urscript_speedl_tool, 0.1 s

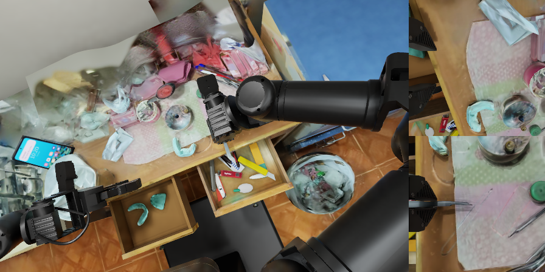R -55 724 118, -9 99 -6, 95 10 30, 10. L -344 690 -26, 36 90 24, 91 -40 11, 52. Camera 769, -16 97 17, 99 16 0

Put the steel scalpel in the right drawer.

speedl(in_tool([-0.034, 0.008, -0.006, 0.06, -0.07, -0.12]), a=5) # right
rq_move(255) # right
speedl(in_tool([0.000, 0.000, 0.000, 0.00, 0.00, 0.00]), a=5) # left
rq_move(133) # left
